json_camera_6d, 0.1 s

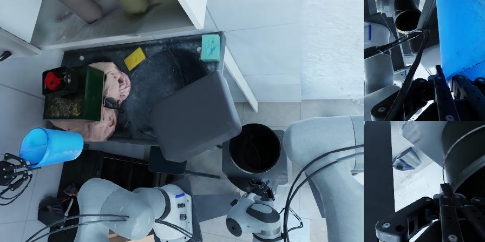R 381 277 1135, 59 -27 76, -69 -66 30, 0. L -506 158 880, 91 -18 38, -22 -97 7, 10. Camera 950, -43 -24 -87
{"right": {"position": [0.381, 0.277, 1.135], "rotation": [-0.417, 0.704, 0.575, -0.690, -0.657, 0.304], "gripper": 0.000}, "left": {"position": [-0.506, 0.158, 0.880], "rotation": [-0.356, 0.147, 0.923, -0.219, -0.973, 0.070], "gripper": 0.010}}

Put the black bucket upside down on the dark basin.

{"right": {"position": [0.382, 0.275, 1.135], "rotation": [-0.417, 0.703, 0.575, -0.689, -0.658, 0.304], "gripper": 0.040}, "left": {"position": [-0.506, 0.158, 0.880], "rotation": [-0.357, 0.147, 0.923, -0.219, -0.973, 0.070], "gripper": 0.000}}
